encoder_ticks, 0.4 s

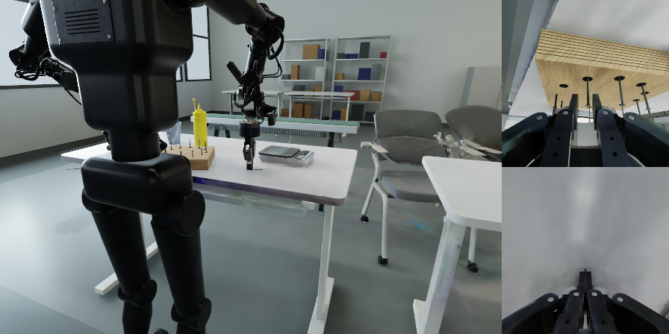R joints 75 -4 -43 57 51 -18 -31, 338 -181 13, 0 0 -100, 97 25 0, 2. L joints -11 45 -23 -106 -40 12 -3, 249 139 80, 42 -57 -71, 81 59 0, 19. Camera -575 -596 339, 87 39 -31, 41 -91 0
2905,2000,1558,2693,2630,1844,1691,2,1924,2564,1784,837,1594,2180,2012,19

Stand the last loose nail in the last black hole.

3039,1965,1541,2890,2570,1816,1717,0,1887,2548,1698,756,1393,2282,1970,20
